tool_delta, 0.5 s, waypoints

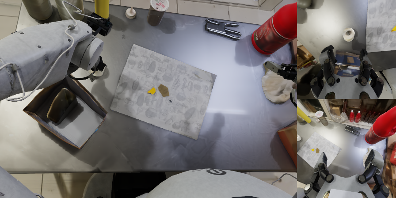R 544 588 322, -24 58 78, 96 3 28, 120. L -48 724 322, 8 95 29, 90 6 -43, 74. Camera 867, 19 94 27, 98 -19 0

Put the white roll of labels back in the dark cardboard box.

L526504533496496494501
